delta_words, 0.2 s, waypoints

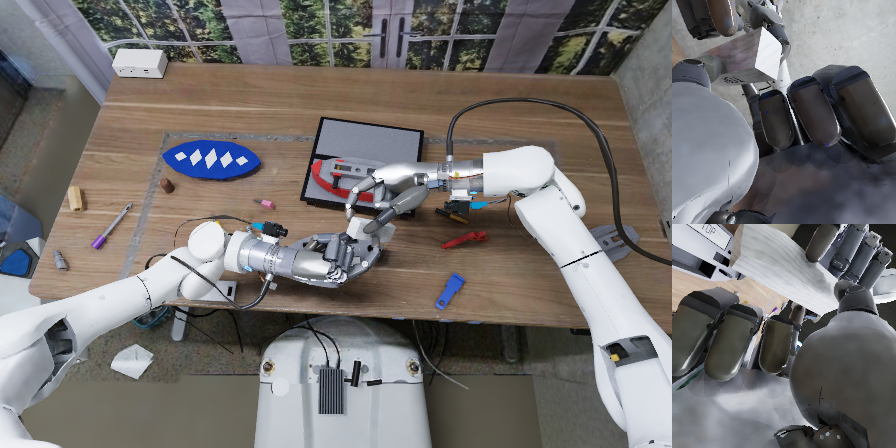R 35 619 291, -58 36 -73, 55 -49 -68, 37, tips -69 -140 228, -68 -188 228, -31 -144 132, -12 -150 120, 3 -158 114. L 48 645 278, 74 -13 66, 54 -48 -69, 22, tips -65 148 220, -64 180 221, -29 146 128, -12 151 120, 5 160 111. Camera 855, -1 91 42, 100 2 0

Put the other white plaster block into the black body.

R up 1 away 1 tipaway 0 open 3t500499500i500501500 L left 1 down 1 away 2 tipaway 0 close 22
